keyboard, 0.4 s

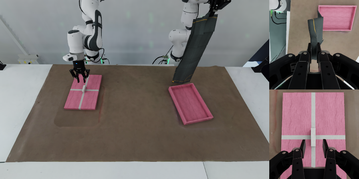R -367 789 636, 0 89 -46, -100 0 1, 42. L 392 310 702, 1 100 1, 22 0 -97, 12. Camera 894, 3 81 58, 100 -3 0

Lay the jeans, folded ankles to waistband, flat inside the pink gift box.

L> d3 f1 s1 q1 x12
